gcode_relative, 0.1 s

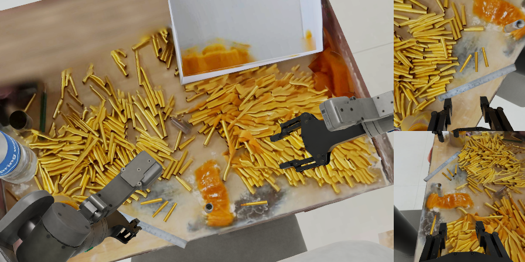R 269 -127 124, -1 87 -49, 100 2 0, 41. L 245 159 92, 13 -26 -96, -85 -52 3, 41. Camera 152 57 993, 21 -6 -98, -28 -96 0

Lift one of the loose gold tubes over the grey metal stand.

T1 G91 G1 X0.1 Y-3.7 Z0.3 A0.0 B0.0 C0.0 S18.1
T2 G91 G1 X-2.0 Y-10.4 Z-5.9 A2.3 B1.5 C-0.1 S17.8
